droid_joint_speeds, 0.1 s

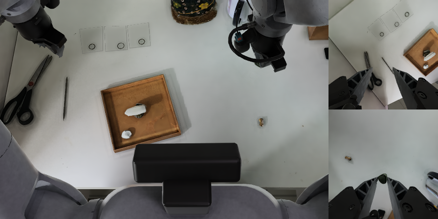R joints -134 76 106 -99 64 5 44, 406 -166 74, 0 -1 -100, 94 33 0, 19. L joints 123 74 -83 -94 -114 37 -39, 410 311 138, 0 0 -100, -55 -84 0, 48. Camera -32 -4 856, 38 7 -92, 1 -100 -7

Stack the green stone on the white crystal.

[0.06, 0.62, 0.39, -0.17, 0.74, 0.34, -0.23, 0.84, 0.00, 0.00, 0.00, 0.00, 0.00, 0.00, 0.00, 0.41]
